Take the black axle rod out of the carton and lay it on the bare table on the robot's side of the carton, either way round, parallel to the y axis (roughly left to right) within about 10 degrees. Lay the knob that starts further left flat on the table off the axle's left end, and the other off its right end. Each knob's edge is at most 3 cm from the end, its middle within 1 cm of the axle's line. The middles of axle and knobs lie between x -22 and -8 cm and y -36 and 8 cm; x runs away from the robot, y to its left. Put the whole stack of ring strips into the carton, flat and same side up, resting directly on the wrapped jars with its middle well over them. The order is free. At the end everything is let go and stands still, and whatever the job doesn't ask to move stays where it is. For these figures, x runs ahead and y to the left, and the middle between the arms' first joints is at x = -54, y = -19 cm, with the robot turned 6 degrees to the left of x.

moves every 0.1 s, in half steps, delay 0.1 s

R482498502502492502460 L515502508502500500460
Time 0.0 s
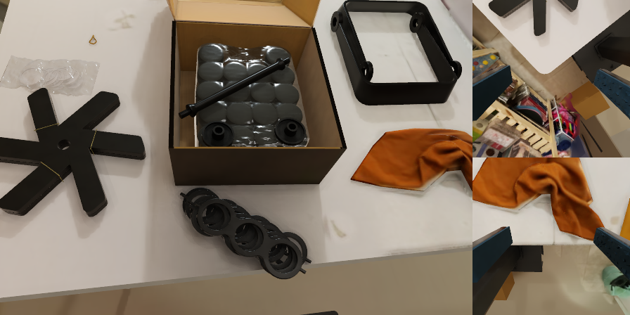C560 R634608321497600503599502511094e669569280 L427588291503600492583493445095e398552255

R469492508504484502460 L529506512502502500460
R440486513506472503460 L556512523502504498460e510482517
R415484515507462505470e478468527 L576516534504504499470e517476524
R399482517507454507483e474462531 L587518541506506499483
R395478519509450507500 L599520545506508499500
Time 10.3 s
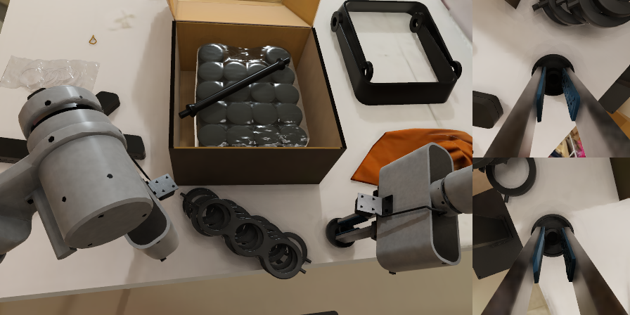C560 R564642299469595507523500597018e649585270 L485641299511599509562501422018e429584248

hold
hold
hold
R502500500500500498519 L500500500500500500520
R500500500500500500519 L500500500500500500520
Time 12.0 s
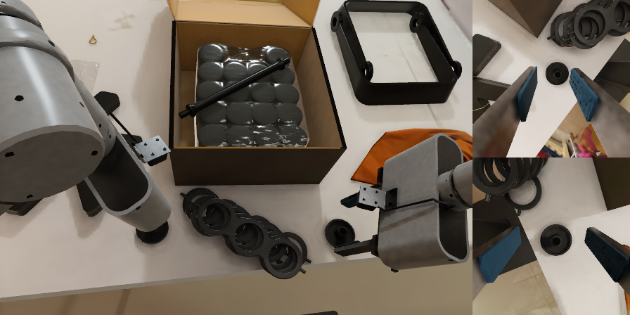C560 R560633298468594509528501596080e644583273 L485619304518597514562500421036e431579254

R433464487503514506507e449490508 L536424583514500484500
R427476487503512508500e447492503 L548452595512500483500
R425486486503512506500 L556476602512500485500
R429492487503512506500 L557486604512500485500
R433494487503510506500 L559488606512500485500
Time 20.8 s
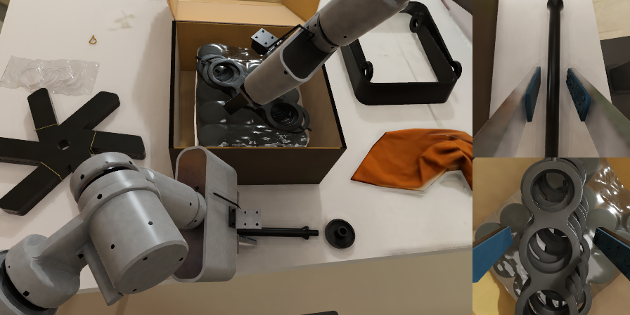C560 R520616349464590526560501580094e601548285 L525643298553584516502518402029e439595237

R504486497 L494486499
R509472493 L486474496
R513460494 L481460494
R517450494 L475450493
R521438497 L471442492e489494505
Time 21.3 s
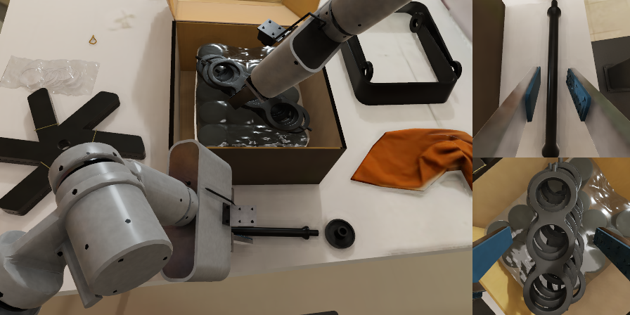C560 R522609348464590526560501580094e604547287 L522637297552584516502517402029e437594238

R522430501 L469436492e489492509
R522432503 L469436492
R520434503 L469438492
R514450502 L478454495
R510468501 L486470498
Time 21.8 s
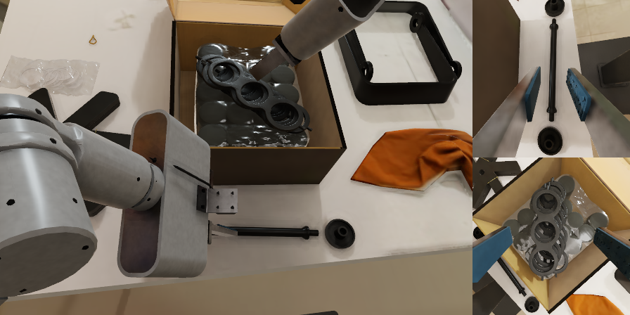C560 R528592348464590526560500580094e608542290 L514620295553584516502517402029e431589242

R506484501 L492486499e407428551
R502496500e505490505 L494496499e436450530
L492500501e496498501
Le519520490
Le522522489
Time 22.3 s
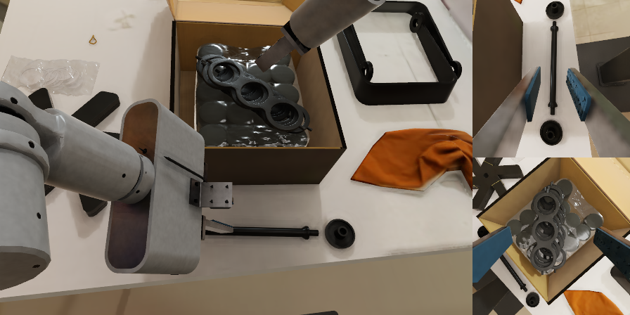C560 R528589348464590526559501580094e609540291 L513617295552584516502517402029e417578251

Le522522489
Le522522489
Le522522489
Le522522489
Le522522489
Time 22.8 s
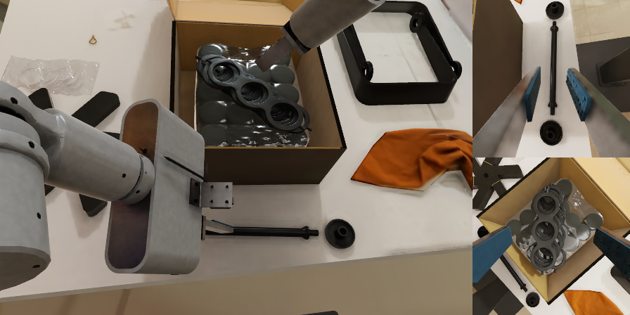C560 R529589348464590526560501580094e610540291 L513617295552584516502517402029e417578251

Le522522489
Le522522489
Le522522489
Le522522489
Le522522489
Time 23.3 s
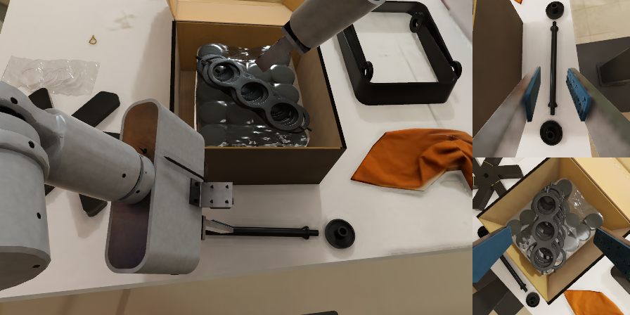C560 R529589348464590526560501580094e610540291 L513617295552584516502517402029e417578251

Le522522489
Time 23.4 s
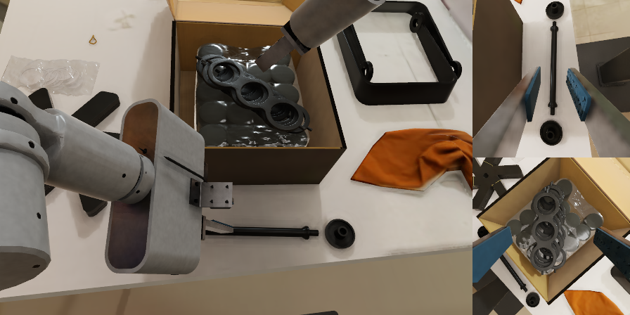C560 R529589348464590526560501580094e610540291 L513617295552584516502517402029e417578251

done
